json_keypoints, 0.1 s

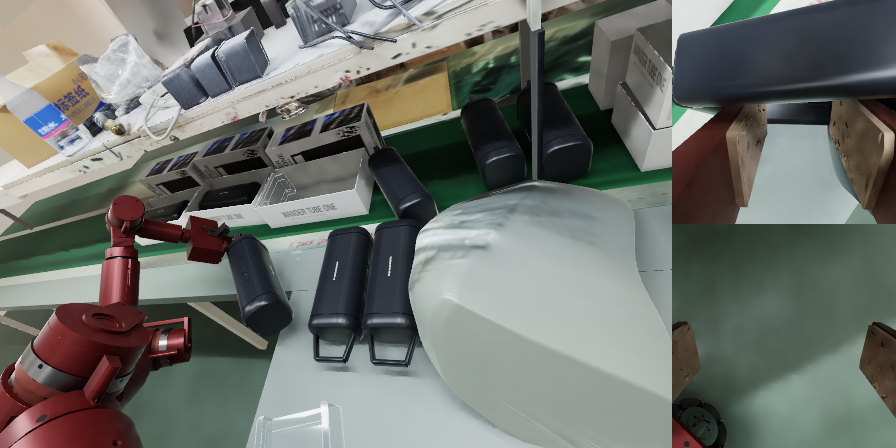R 448 -409 -231, 36 0 -93, 2 -100 0, 74. L 431 808 117, 49 -21 -85, -41 -91 0, 27. Base. Head 46 56. Camera 341 46 628, 33 68 -66, 59 -69 -42
{"right": {"points": [404.2, -409.6, -118.9, 446.9, -362.2, -230.9, 448.4, -456.0, -230.7]}, "left": {"points": [372.1, 833.6, 218.3, 421.1, 786.2, 116.7, 440.3, 829.4, 116.8]}, "base": [0.0, 0.0, 0.000], "head": [0.802, 0.978]}

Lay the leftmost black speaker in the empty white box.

{"right": {"points": [404.3, -409.5, -118.9, 447.0, -362.2, -230.8, 448.5, -456.0, -230.6]}, "left": {"points": [381.4, 854.3, 232.5, 426.1, 788.2, 132.7, 459.6, 869.5, 132.5]}, "base": [-0.1, 0.0, 0.000]}
